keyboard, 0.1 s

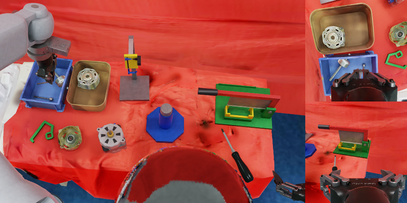R 401 967 285, -13 58 81, 99 3 14, 102. L -343 991 596, -10 100 1, -21 -1 -98, 11. Camera 1107, 0 89 46, 100 0 0

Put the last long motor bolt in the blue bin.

L> w1 x11
